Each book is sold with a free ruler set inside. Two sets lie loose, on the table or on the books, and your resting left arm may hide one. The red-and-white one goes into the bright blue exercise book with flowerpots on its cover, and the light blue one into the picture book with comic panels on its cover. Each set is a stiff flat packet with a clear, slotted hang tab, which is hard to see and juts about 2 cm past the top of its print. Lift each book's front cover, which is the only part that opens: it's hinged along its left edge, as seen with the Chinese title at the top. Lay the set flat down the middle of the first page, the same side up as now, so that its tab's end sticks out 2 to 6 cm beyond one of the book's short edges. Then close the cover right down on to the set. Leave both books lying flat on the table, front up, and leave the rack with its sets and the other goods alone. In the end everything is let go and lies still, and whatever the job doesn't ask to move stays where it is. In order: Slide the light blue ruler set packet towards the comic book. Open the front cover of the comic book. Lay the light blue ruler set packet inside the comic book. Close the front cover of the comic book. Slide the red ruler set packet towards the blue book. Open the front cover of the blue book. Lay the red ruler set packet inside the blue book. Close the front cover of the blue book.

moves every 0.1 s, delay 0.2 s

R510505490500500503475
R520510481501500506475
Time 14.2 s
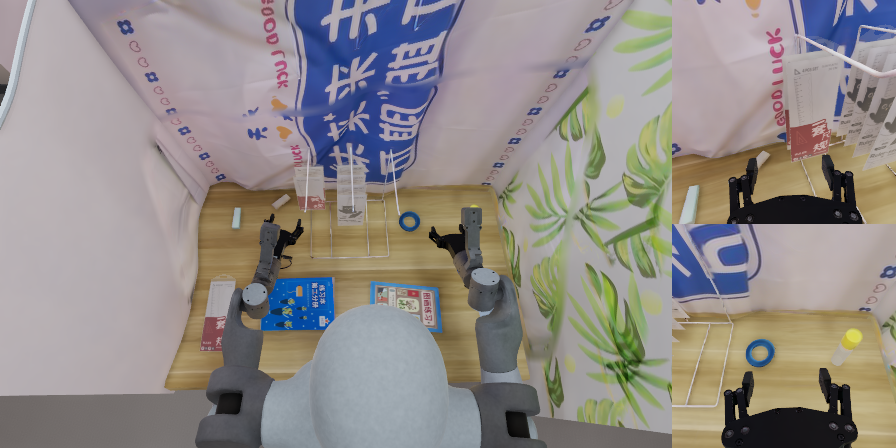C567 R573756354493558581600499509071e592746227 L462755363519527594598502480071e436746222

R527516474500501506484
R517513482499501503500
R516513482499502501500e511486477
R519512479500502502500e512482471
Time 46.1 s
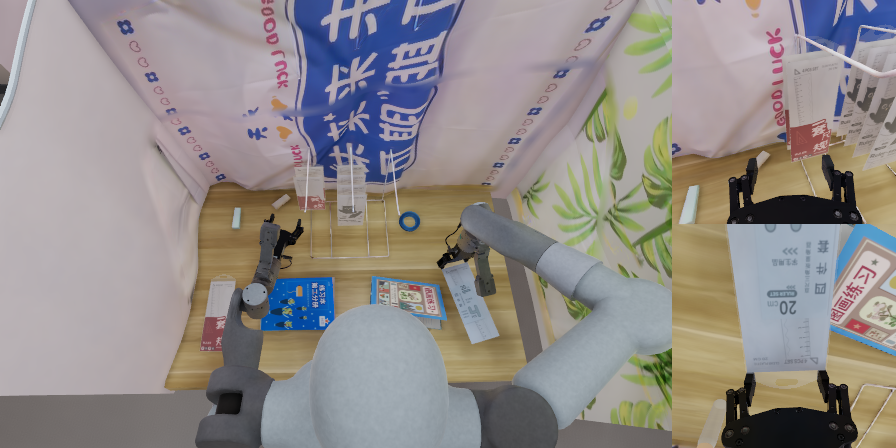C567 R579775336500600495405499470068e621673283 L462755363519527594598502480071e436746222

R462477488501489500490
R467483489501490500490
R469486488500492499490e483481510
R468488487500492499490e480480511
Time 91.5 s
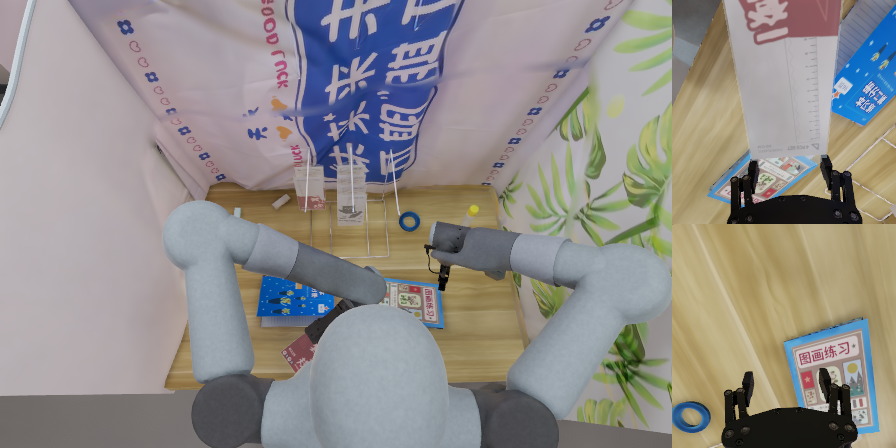C567 R574776326520598494469500405071e609661292 L511768300500600501438500579068e444666314

L509517489500506500490
L504520492499505500490
L504529495500507500490e506530502
L503533491499507501490e506535501
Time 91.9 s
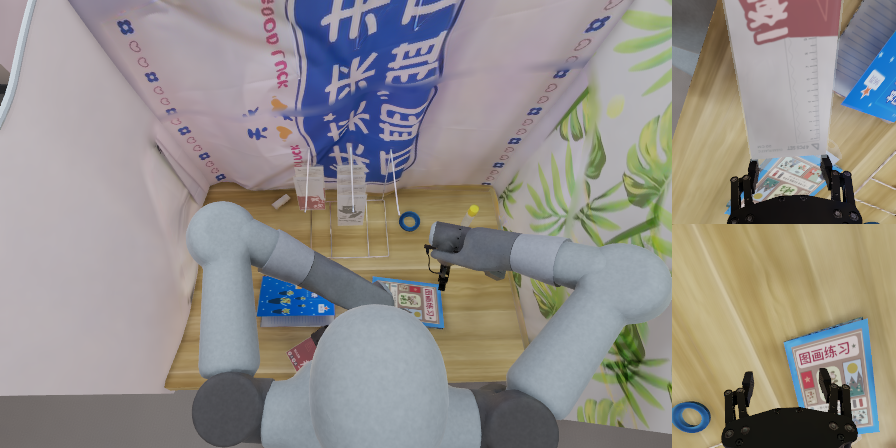C567 R574776326520598494469500405071e609661292 L516777295501600501447500585068e451673316

L503522492499504500490
L498516499
L495516505499501500490
L494515506499501501490
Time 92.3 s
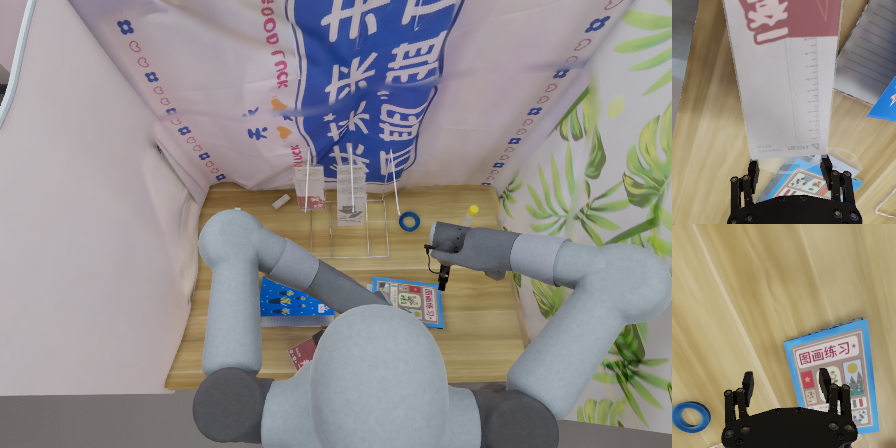C567 R574776326520598494469500405071e609661292 L517787293501600501454500589068e452683316

L495512505e492515498
L496510503e491515498
L498508502500501499490
L498507503
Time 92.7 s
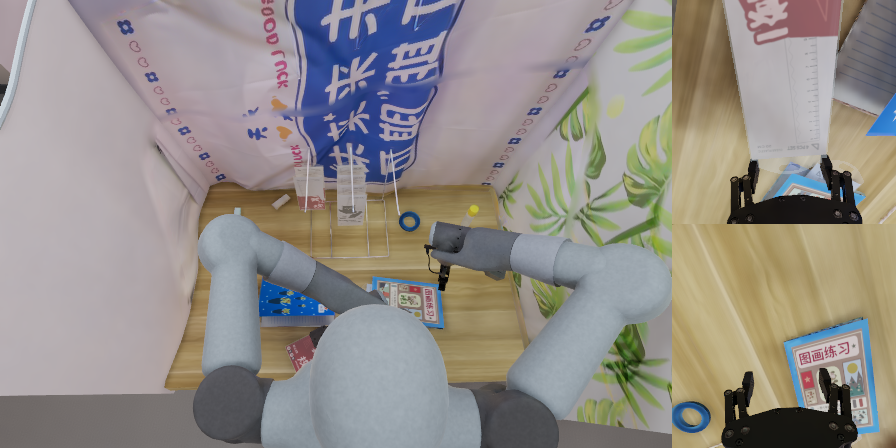C567 R574776326520598494469500405071e609661292 L514793294500600500455500589068e451687316

L497507503
L497507503
L497506503
L498504502
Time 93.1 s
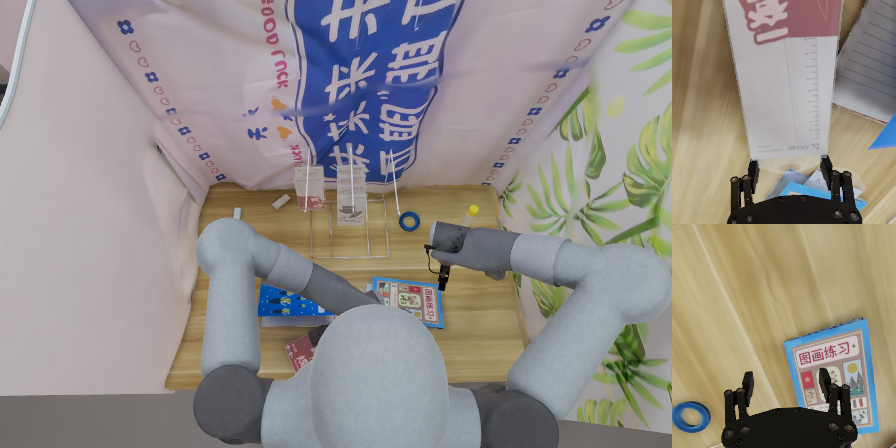C567 R574776326520598494469500405071e609661292 L514795295501600501456500590068e449690315

L499502502
hold
hold
L492501512500508500490
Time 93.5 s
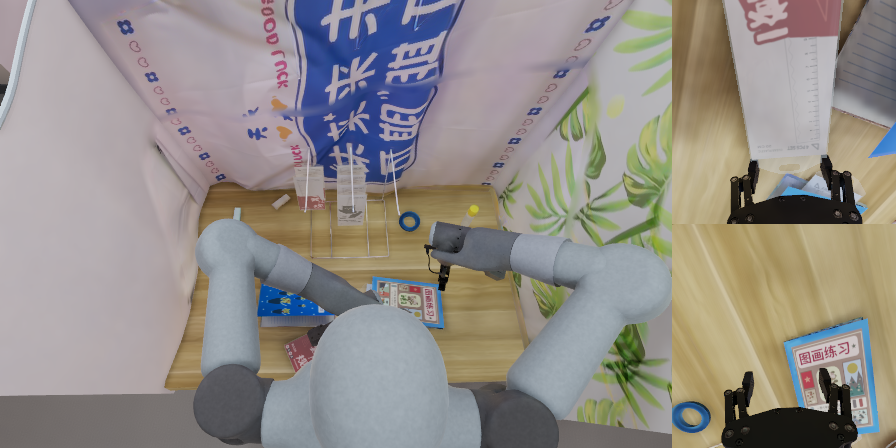C567 R574776326520598494469500405071e609661292 L513797296501600500456500590068e448690315

L484502524500515500490
L480502531501515500490
L481502529501515500490
L482503526500515500490
L484504525500514500490
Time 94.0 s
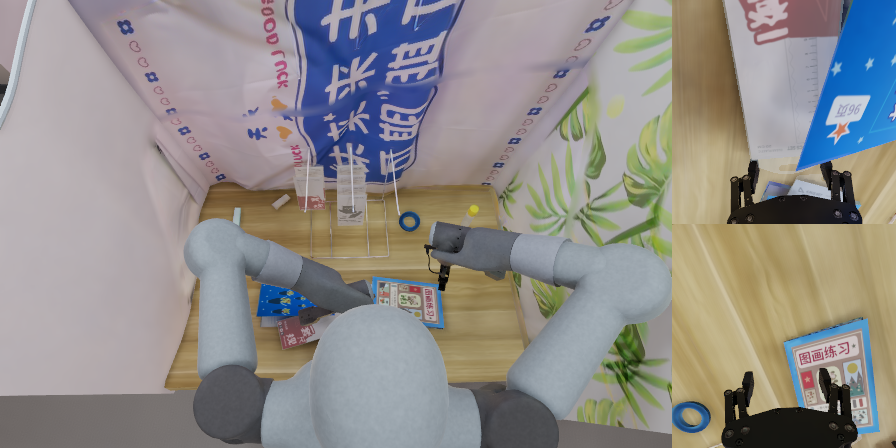C567 R574776326520598494469500405071e609661292 L508798304502600500476501597068e443688315

L486505522501511501490e504483502
L489506519501508501490e506485502
L494503512501504501490
L498500506
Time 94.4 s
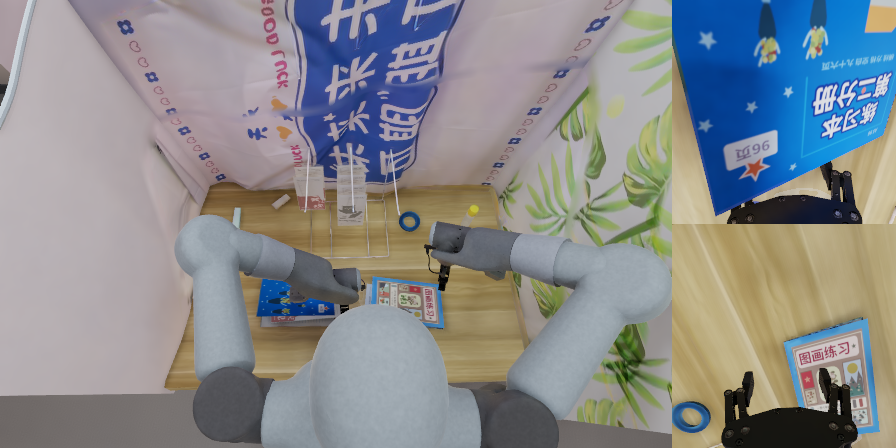C567 R574776326520598494469500405071e609661292 L502800312503600499495501600068e441684315

L500499502501500500514
L501499502
hold
hold
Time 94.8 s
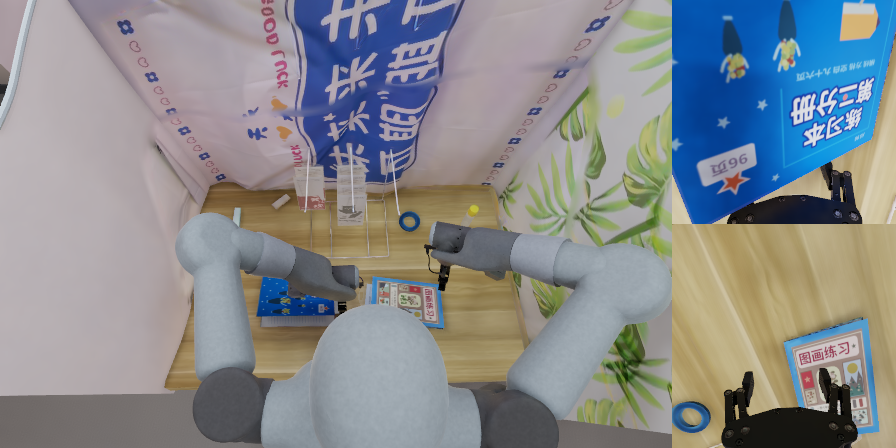C567 R574776326520598494469500405071e609661292 L501801314502600500497500600069e442682315

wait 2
L504496501
L507493501
L507481501
L505471501
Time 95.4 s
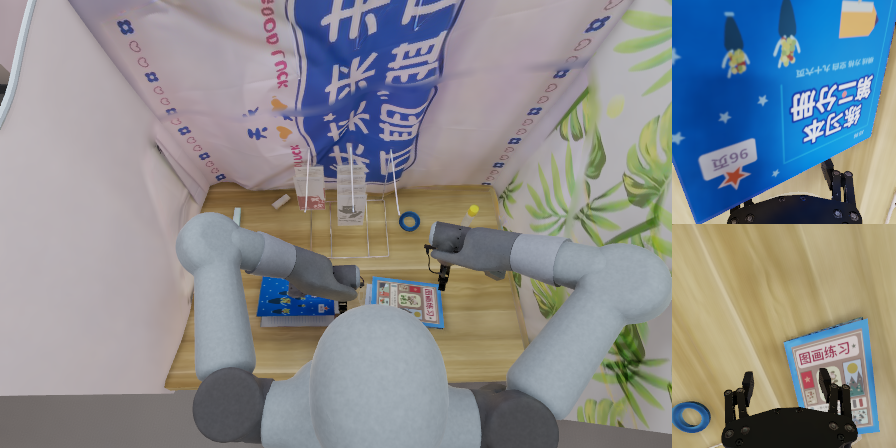C567 R574776326520598494469500405071e609661292 L502800314502600500497500600070e442681315

L502466503
L500466502
L490473501e491469495
L481479500e486469492
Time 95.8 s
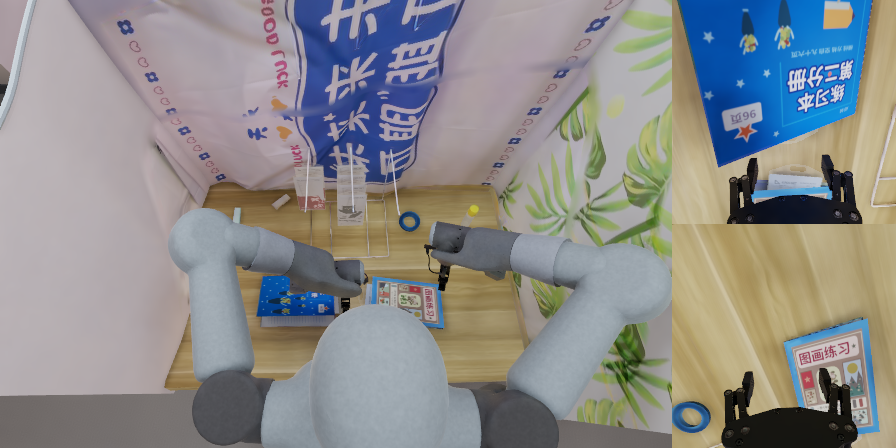C567 R574776326520598494469500405071e609661292 L503788314502600500497500600070e440675314

L472493501
L472505500
L478515498
L486518499
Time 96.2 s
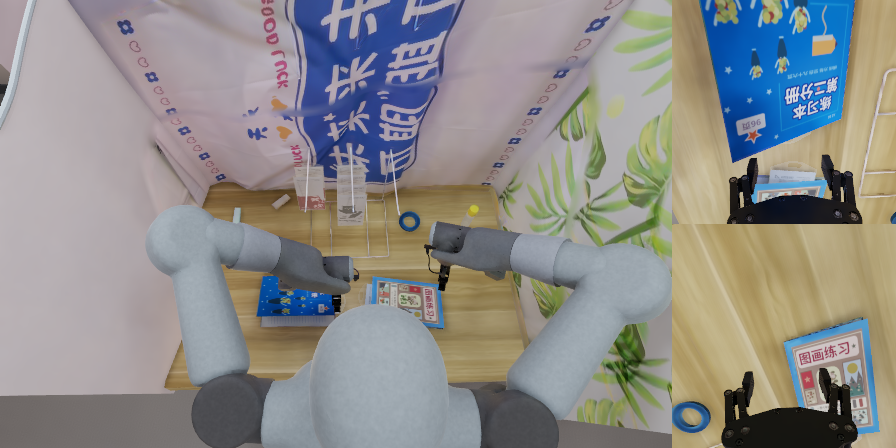C567 R574776326520598494469500405071e609661292 L496782314502600501498500600070e435667312

L492514498
L495513498e493514500
L497514499e493517500
L498513499
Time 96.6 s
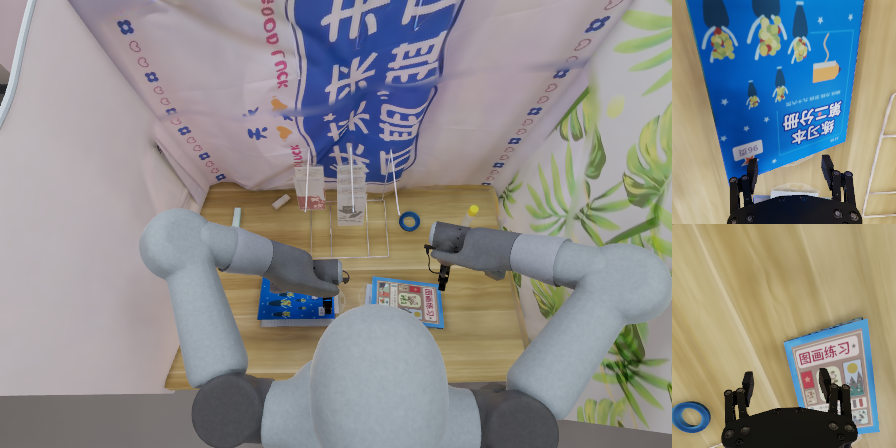C567 R574776326520598494469500405071e609661292 L490788314502600500498500600070e432669312

L498509500
L499508500
L499508500
L499509500e496511499
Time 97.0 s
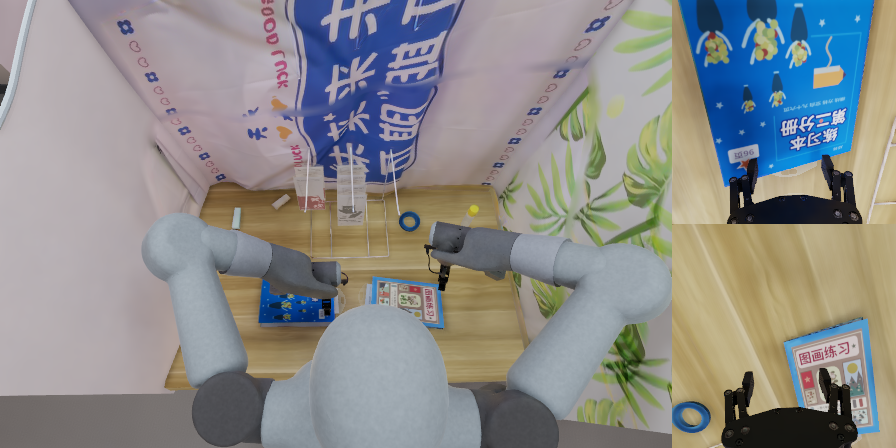C567 R574776326520598494469500405071e609661292 L490792314502600500497500600070e431674312

L499509500e496513499
L500509498
L500506499
L500503500
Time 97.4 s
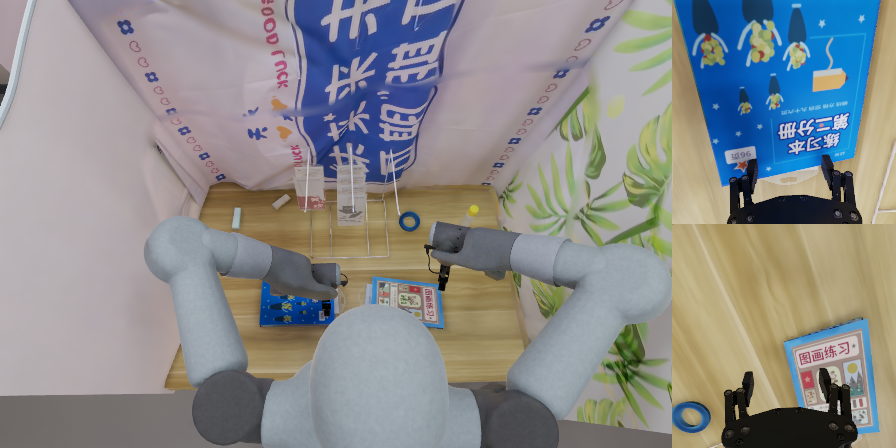C567 R574776326520598494469500405071e609661292 L490795314502600500497500600070e431677312

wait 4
L500501500
L500502500
L500503500
L499504500
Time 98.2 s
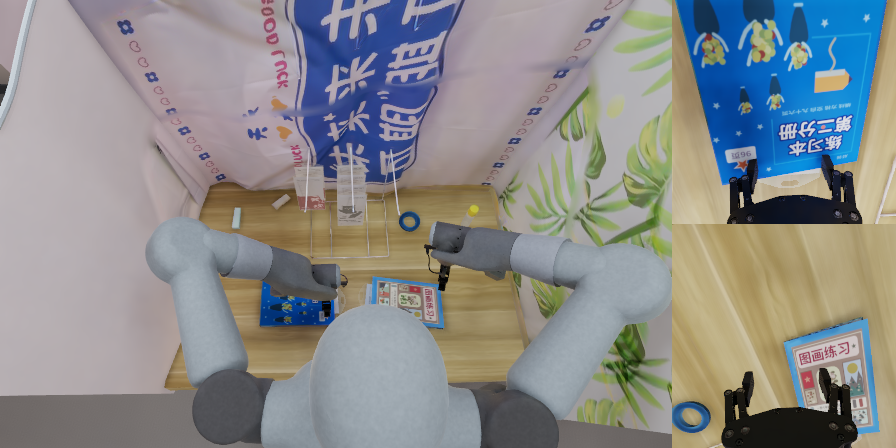C567 R574776326520598494469500405071e609661292 L490796314502600500497500600070e431678312

L499504500
L499503500
L499503499e496506499
L499503499e496507498
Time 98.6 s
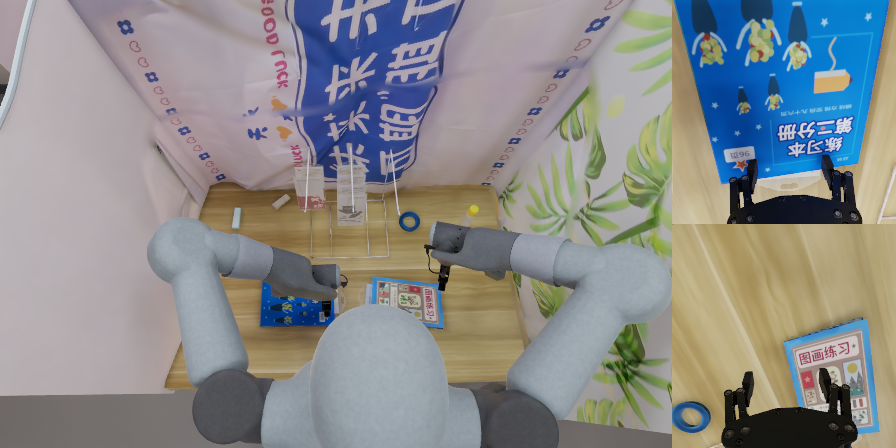C567 R574776326520598494469500405071e609661292 L490797314502600500497500600070e431679312

L500503499
L500500500
hold
hold
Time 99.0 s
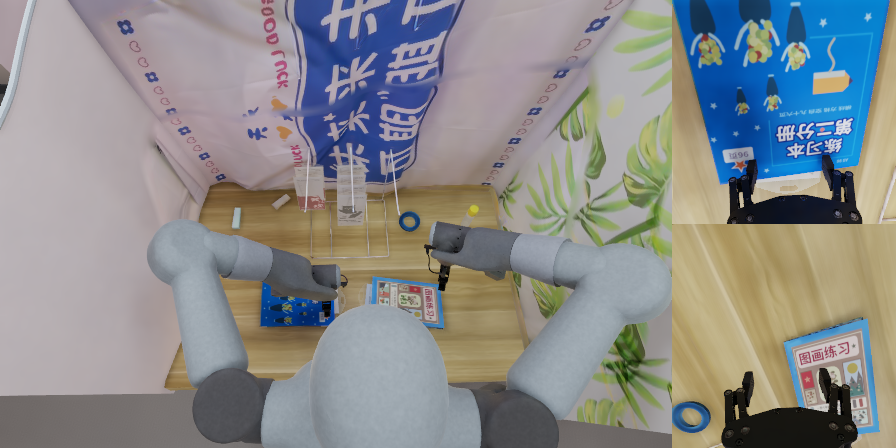C567 R574776326520598494469500405071e609661292 L490798314502600500497500600071e430680312

L499498500
L499497500
L499498500
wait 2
L500491500
